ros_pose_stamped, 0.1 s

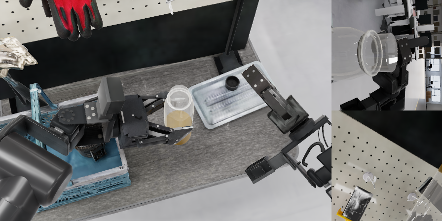R 452 -192 333, 91 38 17, -35 44 83, 62. L 423 -48 290, -4 -97 -24, -100 5 -2, 54. Camera 149 59 921, 42 -12 -90, -27 -96 0
right_pose: {position: {x: 0.4523, y: -0.1917, z: 0.3335}, orientation: {x: 0.189, y: 0.614, z: 0.493, w: 0.586}}
right_gripper: {position: 0.0616}
left_pose: {position: {x: 0.4227, y: -0.0480, z: 0.2897}, orientation: {x: 0.540, y: -0.574, z: 0.431, w: 0.440}}
left_gripper: {position: 0.0537}

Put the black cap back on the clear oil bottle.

right_pose: {position: {x: 0.4660, y: -0.2099, z: 0.3078}, orientation: {x: 0.292, y: 0.600, z: 0.523, w: 0.531}}
right_gripper: {position: 0.0621}
left_pose: {position: {x: 0.4224, y: -0.0482, z: 0.2898}, orientation: {x: 0.540, y: -0.574, z: 0.431, w: 0.440}}
left_gripper: {position: 0.0122}
